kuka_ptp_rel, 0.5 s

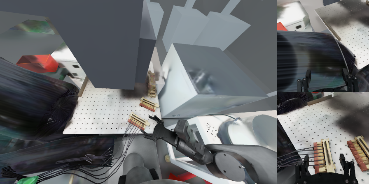R joints 10 77 -83 -133 31 -13 -23, 225 -56 62, 58 72 -37, 78 -63 -1, 69. L joints 75 51 -83 -97 -48 19 -71, 257 528 231, 71 -39 -58, -49 -87 -1, 70. Camera 175 37 453, 51 -14 -85, -10 -99 11

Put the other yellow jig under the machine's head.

R: PTP_REL {A1 1.62, A2 2.82, A3 1.51, A4 0.05, A5 2.05, A6 -3.80, A7 3.66}
R: GRIP(70.4)
